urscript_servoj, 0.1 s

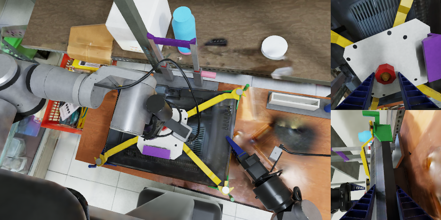R joints 7 -20 -10 -57 -129 76 -133, 282 -215 81, 75 66 -8, -6 -6 -100, 40. L joints -83 31 -77 -105 73 84 106, 285 -1 167, 0 -2 -100, -94 35 -1, 50. Camera 179 -173 854, 22 23 -95, 18 -96 -20
servoj([0.1189, -0.3439, -0.1668, -0.9967, -2.2454, 1.3203, -2.3245]) # right
rq_move(156) # right
servoj([-1.4454, 0.5410, -1.3496, -1.8280, 1.2803, 1.4645, 1.8461]) # left
rq_move(133) # left

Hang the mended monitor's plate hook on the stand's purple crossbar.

rq_move(255) # right
servoj([-1.4106, 0.5308, -1.3069, -1.8038, 1.2754, 1.5018, 1.4362]) # left
rq_move(131) # left
